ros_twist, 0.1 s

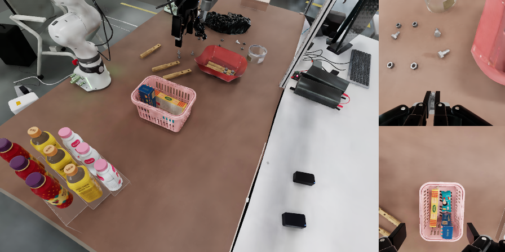R 557 -542 461, -1 0 -100, 6 -100 0, 91. L 399 98 108, 50 32 -80, 22 -95 -23, 10. Camera 847 -1137 852, -22 55 -80, 89 45 6

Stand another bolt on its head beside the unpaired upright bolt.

right_twist: {linear: {x: 0.000, y: 0.000, z: 0.000}, angular: {x: 0.00, y: 0.00, z: 0.00}}
right_gripper: {position: 0.091}
left_twist: {linear: {x: -0.134, y: -0.097, z: -0.056}, angular: {x: -0.19, y: -1.00, z: 0.34}}
left_gripper: {position: 0.000}
